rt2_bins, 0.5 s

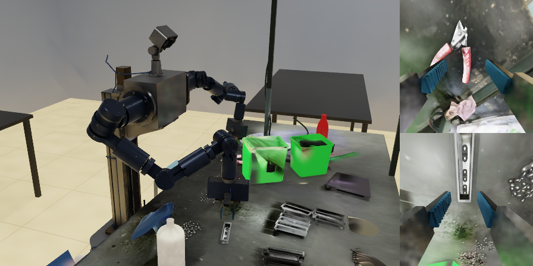R 515 -252 70, -1 1 -100, -97 -23 1, 40. L 308 437 71, -12 -13 -99, -74 67 0, 60. Base. Camera 935 -1522 911, -37 86 -34, 92 39 0

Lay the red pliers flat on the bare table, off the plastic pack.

0 128 128 128 128 128 128 144 129 129 130 129 128 128 90 128 128 128
